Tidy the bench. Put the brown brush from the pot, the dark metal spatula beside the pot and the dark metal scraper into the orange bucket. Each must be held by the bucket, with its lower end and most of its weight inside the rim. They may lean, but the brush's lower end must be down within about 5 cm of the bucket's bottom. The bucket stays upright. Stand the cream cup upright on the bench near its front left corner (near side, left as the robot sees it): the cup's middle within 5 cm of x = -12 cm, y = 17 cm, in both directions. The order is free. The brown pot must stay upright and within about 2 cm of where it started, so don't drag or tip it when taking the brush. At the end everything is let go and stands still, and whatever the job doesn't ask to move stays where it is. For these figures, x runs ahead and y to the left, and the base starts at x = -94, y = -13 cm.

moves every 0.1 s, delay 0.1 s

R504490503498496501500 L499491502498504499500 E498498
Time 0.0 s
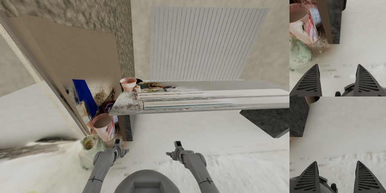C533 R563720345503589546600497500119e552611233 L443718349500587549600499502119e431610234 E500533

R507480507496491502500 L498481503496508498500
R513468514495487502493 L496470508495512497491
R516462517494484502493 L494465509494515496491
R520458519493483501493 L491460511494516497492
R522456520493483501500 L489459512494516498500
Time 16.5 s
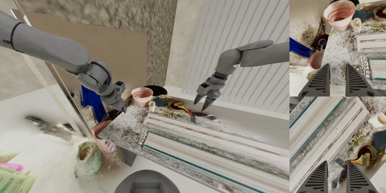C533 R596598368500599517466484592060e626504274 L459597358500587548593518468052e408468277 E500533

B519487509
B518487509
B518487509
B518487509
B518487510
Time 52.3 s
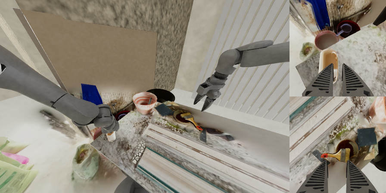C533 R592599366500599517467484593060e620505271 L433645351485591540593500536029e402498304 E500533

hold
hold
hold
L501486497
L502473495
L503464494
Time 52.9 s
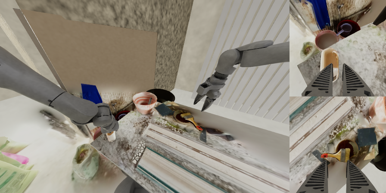C533 R592599366500599517467484593060e620505271 L434642350485591539593500536031e401495301 E500533

L503460494
L503453494
L504446495
L503464499e497477475
L502486502e501490492
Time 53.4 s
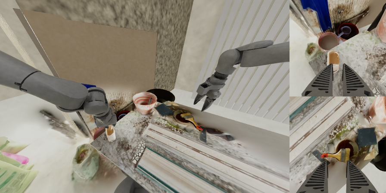C533 R592599366500599517467484593060e620505271 L435622346485591538593500537031e397482288 E500533

hold
hold
hold
R501502501501498500500e501502499
R504508504501494499500e501505499
R508518505502489498500e502510500
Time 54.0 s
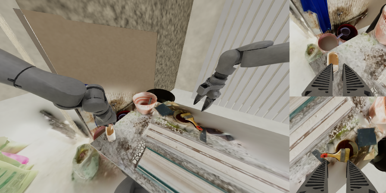C533 R592600367500598518463483592060e621507271 L435620346485591539593500536031e397480286 E500533

R511529504501485497500e503516500
R513538497499482497500e504520500
R514545489498479497500e504522498
R516551478496478497500e505523496
R518555464493478497500e504523495
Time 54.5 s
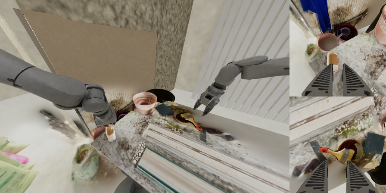C533 R599615367501598519437485576060e622514271 L435620346485591539593500536031e397480286 E500533

R519555453490479498500e504522494
R518550448489481499500e503520495
R517543449489484499500e502517495
R514533455490489500500e502513496
R509520470493493500500e501508497
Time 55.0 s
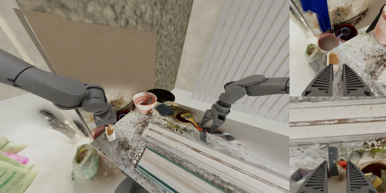C533 R609640343500600502414499551060e624523269 L435620346485591539593500536031e397480286 E500533

R503508488497497500500e500504498
R500502498
hold
hold
hold
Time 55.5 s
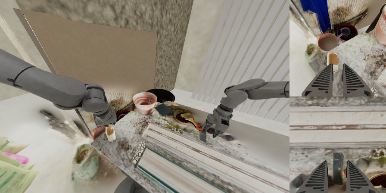C533 R610642340500600499413500549060e624525269 L435620346485591539593500536031e397480286 E500533

hold
R499513500500501500500e499500504
R497537503500503500500e495499516
R500545502e494499520
R503527497e496499512
R503509496
R502502499
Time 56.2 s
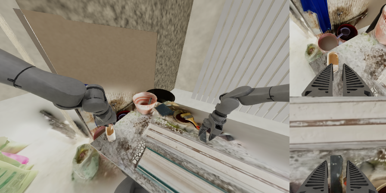C533 R608654341500600500414500551060e622525274 L435620346485591539593500536031e397480286 E500533

R502502499
R502502499
R501501498
hold
hold
hold
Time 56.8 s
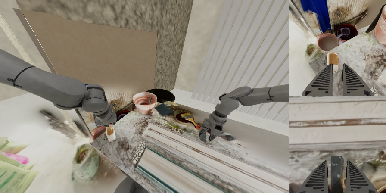C533 R609654341500600499414500551060e622525274 L435620346485591539593500536031e397480286 E500533

R501502500
R500505500
R500508500
R500508500e501510498
R500504501e501510496
R501505495
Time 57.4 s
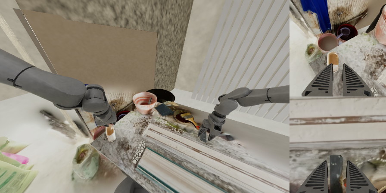C533 R609657342500600500414500551060e622527275 L435620346485591539593500536031e397480286 E500533

R500502498
R499501500
R498501501
R498501501
R498500501
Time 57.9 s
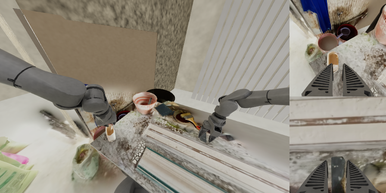C533 R609658341500600499414501552060e622528274 L435620346485591539593500536031e397480286 E500533

R498500502
R498501502
R498501502
R500501501
hold
R500501502
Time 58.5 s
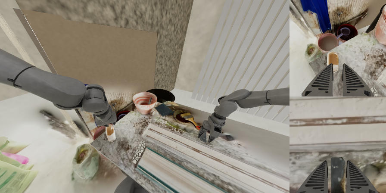C533 R609658340500600499414500551060e622528274 L435620346485591539593500536031e397480286 E500533

R499501502
R499501502
R499501502
R500501502
R500501502
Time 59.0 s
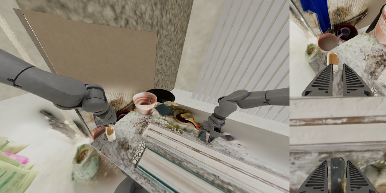C533 R609659340500600499414500551060e622529275 L435620346485591539593500536031e397480286 E500533

R500501502
R500500500
hold
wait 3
R500499500
R500499500500500500477
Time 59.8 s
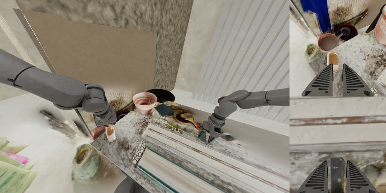C533 R609659341500600499414500551060e622529275 L435620346485591539593500536031e397480286 E500533

R500499500500500500477
R501500500499500500492
R501500500499500500495
R498501498500500500495
R497500499500500500495
